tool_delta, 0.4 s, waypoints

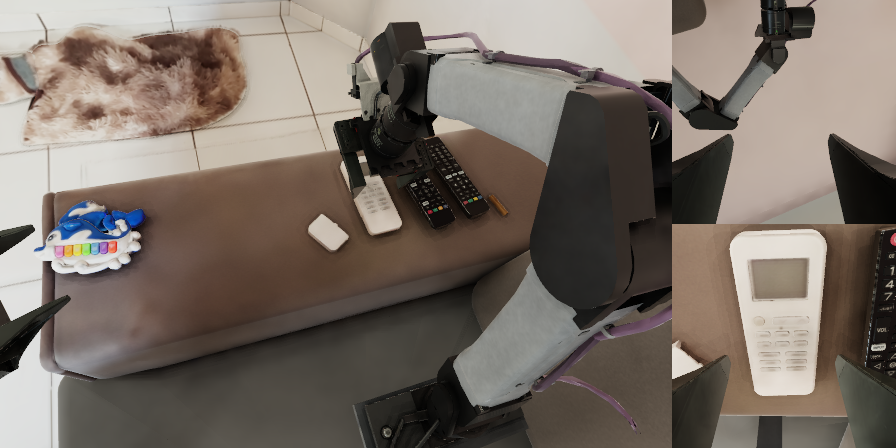R 151 538 347, -6 97 22, 95 -1 32, 79. L -216 388 125, 79 17 59, -56 -20 80, 71. Camera 586, 14 89 44, 99 -16 0

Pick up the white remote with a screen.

R487502527501494499501 L500500500500500500499
